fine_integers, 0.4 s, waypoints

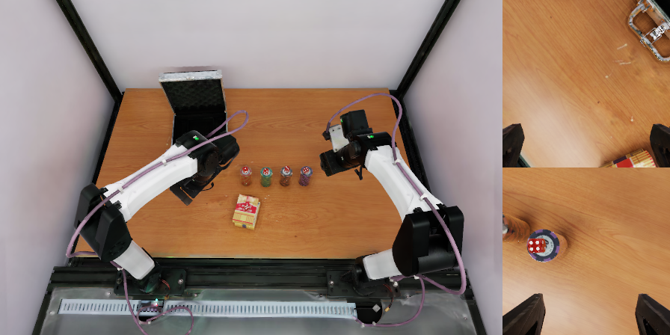R 323 -233 154, 37 15 -92, 37 -93 0, 62. L 243 179 168, 22 32 -92, 80 -60 -2, 88. Camera -172 -6 965, 51 2 -86, 1 -100 -2
32344,-23286,15359,-29513,-5604,-6152,6189,24272,17904,16844,-26020,-12890,-5143,8803

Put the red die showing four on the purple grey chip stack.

29409,-28409,16222,-30070,-3840,-5893,7791,24272,17903,16844,-26030,-12887,-5137,8900
